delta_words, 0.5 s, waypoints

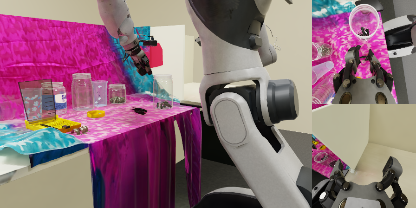R 237 -66 1646, -93 28 23, 25 3 97, 121. L -38 88 1268, 45 80 39, 64 1 -77, 21. Camera 274, 0 19 98, 100 0 0

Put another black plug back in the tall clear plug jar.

L left 43 down 55 near 29 tipnear 4 cw 20 tipleft 9 open 1
